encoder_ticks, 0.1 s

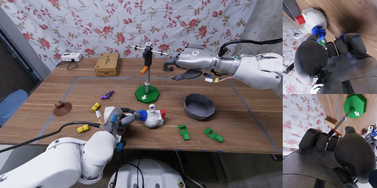R joints -37 -67 -31 -109 -50 29 -12, 531 -91 222, 46 39 -79, -51 -62 -60, 34, tips -41 -139 236, -40 -182 236, -13 -138 139, 5 -143 129, 24 -148 124. L joints 58 51 45 -137 -45 40 59, 422 44 77, 33 -80 -50, 58 59 -56, 10, tips -51 158 221, -51 176 222, -25 148 130, -6 152 122, 12 163 111. Camera 111 24 538, 69 1 -73, 0 -100 -1
1632,1284,1693,810,1476,2375,1910,34,-41,-139,236,-40,-182,236,-13,-138,139,5,-143,129,24,-148,124,2706,2629,2565,487,1535,2508,2721,10,-51,158,221,-51,176,222,-25,148,130,-6,152,122,12,163,111

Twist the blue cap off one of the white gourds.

1632,1284,1693,810,1476,2375,1910,40,-42,-137,236,-41,-184,236,-13,-138,139,5,-143,129,24,-148,124,2705,2630,2549,464,1511,2528,2734,0,-51,158,221,-51,176,222,-25,148,130,-6,152,122,12,163,111
